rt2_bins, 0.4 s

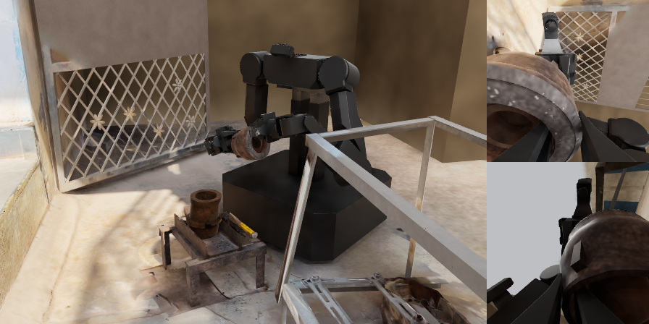R 418 -25 527, -3 87 50, 0 50 -87, 12. L 416 35 551, -2 -97 -26, -1 -26 97, 26. Base. Camera 1589 1047 989, -70 -63 -34, -67 74 0

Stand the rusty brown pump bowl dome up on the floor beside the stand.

0 127 122 140 109 127 129 255 129 123 120 105 134 129 255 128 128 128
